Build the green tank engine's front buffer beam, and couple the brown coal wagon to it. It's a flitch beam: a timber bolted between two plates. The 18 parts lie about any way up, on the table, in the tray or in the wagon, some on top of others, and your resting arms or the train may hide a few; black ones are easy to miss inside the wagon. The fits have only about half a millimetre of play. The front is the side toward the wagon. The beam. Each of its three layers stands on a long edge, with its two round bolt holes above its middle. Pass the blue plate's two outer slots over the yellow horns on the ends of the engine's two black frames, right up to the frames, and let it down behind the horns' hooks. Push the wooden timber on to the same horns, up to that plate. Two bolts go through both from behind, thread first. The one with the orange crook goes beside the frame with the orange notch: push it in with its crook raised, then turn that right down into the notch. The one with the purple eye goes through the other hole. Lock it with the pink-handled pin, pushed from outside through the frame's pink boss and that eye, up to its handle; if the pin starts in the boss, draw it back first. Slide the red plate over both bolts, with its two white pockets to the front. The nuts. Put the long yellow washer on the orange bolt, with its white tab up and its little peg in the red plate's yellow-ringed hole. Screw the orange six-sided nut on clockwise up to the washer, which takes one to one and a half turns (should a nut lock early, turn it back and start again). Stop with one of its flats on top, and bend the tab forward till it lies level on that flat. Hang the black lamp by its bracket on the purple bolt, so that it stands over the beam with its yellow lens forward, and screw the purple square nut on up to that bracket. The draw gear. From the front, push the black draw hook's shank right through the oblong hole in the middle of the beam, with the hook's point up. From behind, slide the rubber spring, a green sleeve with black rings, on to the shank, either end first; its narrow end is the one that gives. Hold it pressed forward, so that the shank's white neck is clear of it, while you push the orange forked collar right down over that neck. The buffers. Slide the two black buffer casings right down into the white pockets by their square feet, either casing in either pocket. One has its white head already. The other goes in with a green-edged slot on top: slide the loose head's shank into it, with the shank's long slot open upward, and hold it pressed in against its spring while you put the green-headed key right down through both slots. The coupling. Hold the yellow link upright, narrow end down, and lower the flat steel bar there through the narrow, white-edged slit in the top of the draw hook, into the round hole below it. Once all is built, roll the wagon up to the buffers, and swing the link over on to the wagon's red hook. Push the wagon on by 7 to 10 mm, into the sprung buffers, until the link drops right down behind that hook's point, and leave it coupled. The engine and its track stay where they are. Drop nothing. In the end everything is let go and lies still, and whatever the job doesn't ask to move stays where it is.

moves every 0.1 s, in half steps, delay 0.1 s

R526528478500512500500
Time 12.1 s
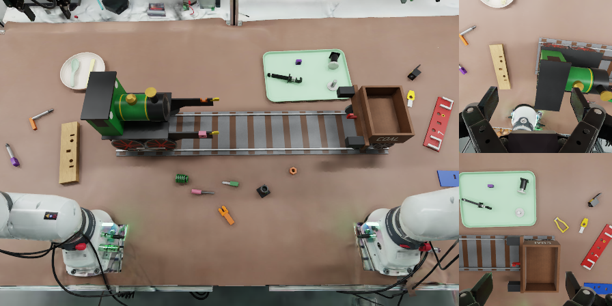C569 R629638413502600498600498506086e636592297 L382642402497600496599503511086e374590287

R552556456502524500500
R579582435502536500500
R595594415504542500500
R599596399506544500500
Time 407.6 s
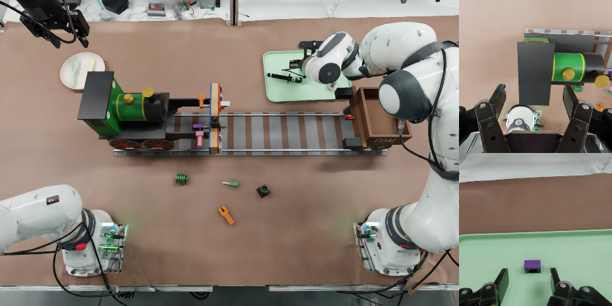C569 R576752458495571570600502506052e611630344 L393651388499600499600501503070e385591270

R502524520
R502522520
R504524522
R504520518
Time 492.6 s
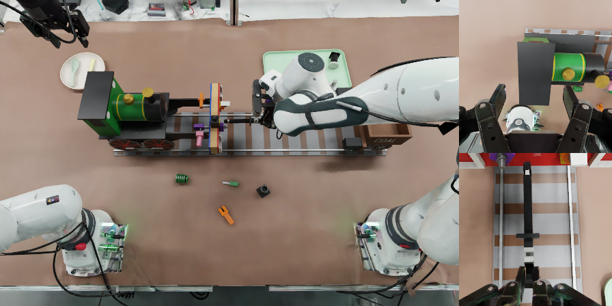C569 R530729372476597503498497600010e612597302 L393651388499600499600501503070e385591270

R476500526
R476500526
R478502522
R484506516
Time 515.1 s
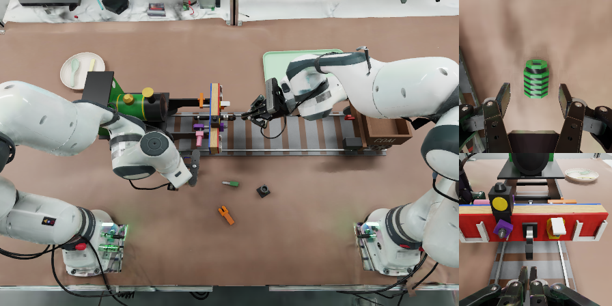C569 R510727375418557502500497600004e604602306 L450756324499600503492503400060e392595299

L522520492494500500500
L520512494
L520508496
L518508498
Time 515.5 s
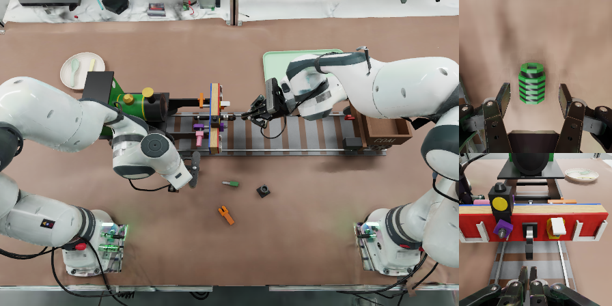C569 R510727375418557502500497600004e604602306 L450758323500600502492502400060e393596303

L516508496
L516508496
L516508496
L516508496
L516508496
L514508496
L508508498
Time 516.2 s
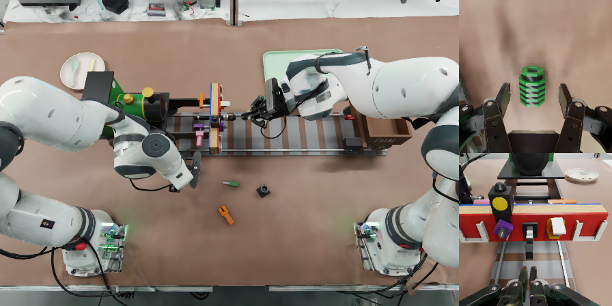C569 R510727375418557502500497600004e604602306 L451758323500600502492502400060e393596303

L504506500
hold
hold
hold
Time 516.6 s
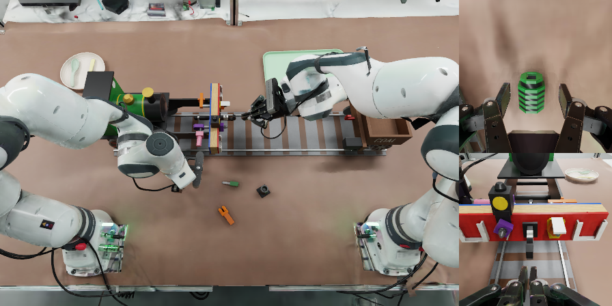C569 R511727375418557502500497600004e604602306 L453759323500600500492500400060e394598306

L496498500
L496496500
L496496500
L496496502
L496496502
L496496502
L496496502
L496496502
L496496502
L496496502502500500460
L496496502502500500460
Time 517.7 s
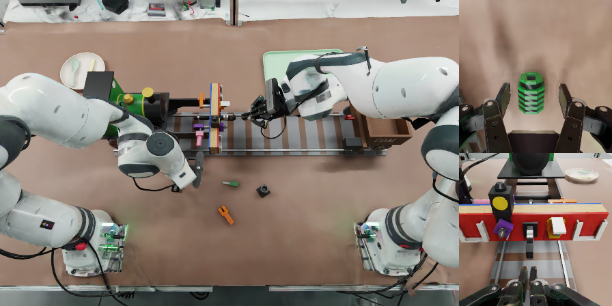C569 R511727375418557502500497600004e604602306 L453760323499600500492500400059e394598306

L496496502502500500460
L496496502502500500460
L496496502502500500469
L496496502502500500469
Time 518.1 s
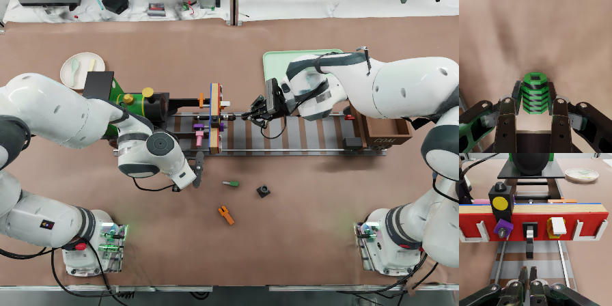C569 R510727375418557502500497600004e604602306 L453760323499600500492500400032e394598306

L496496502502500500469
L496496500
L496496500
L496498500
L496498498
L496486498
L496472498
L494462498
